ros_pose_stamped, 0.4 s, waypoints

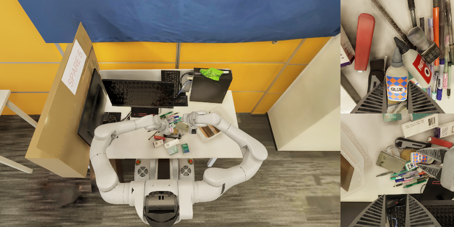R 533 -164 221, 48 15 -87, -7 99 13, 37. L 532 -49 36, 23 -33 -92, 97 9 21, 39. Camera -130 -25 1473, 49 -2 -87, -3 -100 1
right_pose: {position: {x: 0.5329, y: -0.1640, z: 0.2209}, orientation: {x: -0.019, y: 0.966, z: 0.073, w: 0.249}}
right_gripper: {position: 0.0368}
left_pose: {position: {x: 0.5317, y: -0.0493, z: 0.0357}, orientation: {x: 0.673, y: 0.711, z: -0.039, w: 0.200}}
left_gripper: {position: 0.0393}

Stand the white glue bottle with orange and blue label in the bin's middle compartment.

right_pose: {position: {x: 0.5312, y: -0.1582, z: 0.2214}, orientation: {x: -0.029, y: 0.962, z: 0.075, w: 0.261}}
right_gripper: {position: 0.0362}
left_pose: {position: {x: 0.5367, y: -0.0485, z: 0.0656}, orientation: {x: 0.663, y: 0.720, z: -0.044, w: 0.200}}
left_gripper: {position: 0.0341}
